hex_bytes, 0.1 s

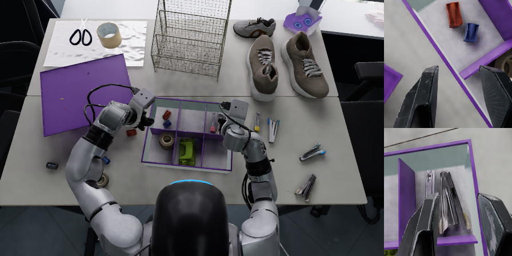R 129 755 373, 4 71 70, 97 14 -20, 30. L -134 756 374, 34 87 35, 76 -4 -65, 32. Camera 851, 1 91 41, 100 -1 0

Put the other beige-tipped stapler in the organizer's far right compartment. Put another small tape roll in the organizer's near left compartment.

7E48707D77F082D8017F17B17DE7E67D07FC7FB855
